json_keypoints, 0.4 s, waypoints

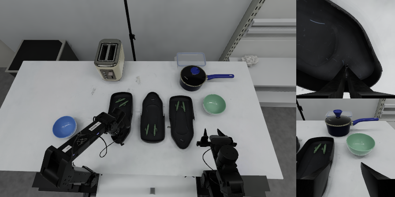R 224 -307 147, 91 -2 -42, -2 -100 0, 59. L 229 184 24, -1 0 -100, -84 -54 1, 3. Camera 22 -22 914, 44 3 -90, 1 -100 -3
{"right": {"points": [114.7, -303.9, 197.3, 224.5, -267.2, 146.7, 222.5, -346.5, 147.0]}, "left": {"points": [230.9, 183.9, 144.3, 219.8, 177.8, 24.5, 239.2, 190.4, 24.2]}}

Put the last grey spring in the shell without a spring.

{"right": {"points": [114.7, -304.2, 197.0, 224.5, -266.9, 146.4, 222.6, -347.1, 146.8]}, "left": {"points": [231.0, 183.9, 143.8, 211.9, 173.1, 24.0, 247.4, 196.0, 23.7]}}
